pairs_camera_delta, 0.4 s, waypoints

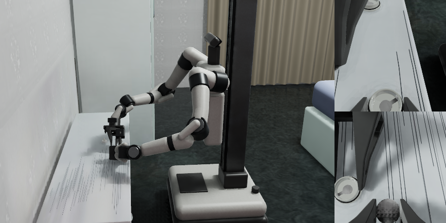R -263 163 1849, 2 88 -48, -100 1 -2, 18. L -219 201 1824, -3 12 99, 100 -1 3, 28. Base. Camera 826, 0 -94 -34

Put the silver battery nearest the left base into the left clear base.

R: position x=+20 y=-18 z=+14 rotation rx=+0.0 ry=-0.4 rz=+0.0 grip=-3 | L: position x=+0 y=+0 z=+0 rotation rx=+0.5 ry=+0.2 rz=-0.3 grip=-5
